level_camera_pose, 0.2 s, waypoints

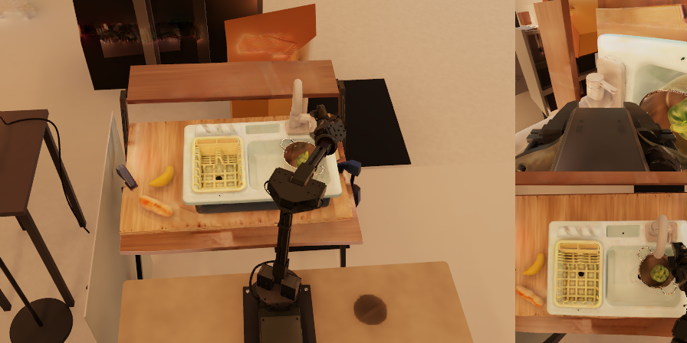R 144 1033 1026, -20 64 75, -1 76 -65, 43. Camera 1166, 0 76 64, 100 0 0
R536758507480564575499576435043

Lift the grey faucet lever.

R534766513479565573499574433042
